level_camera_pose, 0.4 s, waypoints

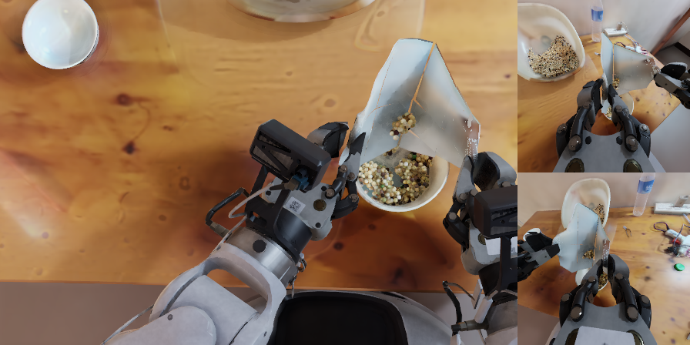R 137 671 46, -20 35 91, 98 12 17, 8. L 11 672 72, 55 34 77, 84 -15 -53, 8. Camera 874, -13 99 6, 99 13 0
R534668262480535591598512517008 L503668268555534577584485447008

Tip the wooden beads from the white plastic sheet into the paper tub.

R533670256481520596598504519000 L501670262555519581583491445000
